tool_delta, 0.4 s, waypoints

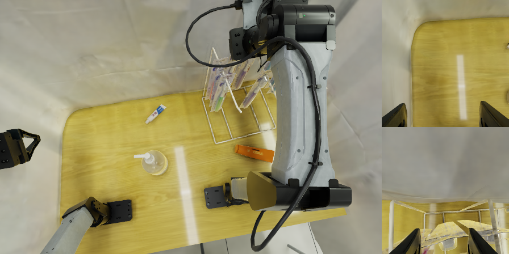R 126 395 361, -14 79 60, 98 1 22, 41. L -384 397 100, -10 86 49, 99 2 16, 61. Camera 723, -1 95 32, 100 1 0

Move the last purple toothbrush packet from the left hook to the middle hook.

R357489398511499493497 L500500500500500500501
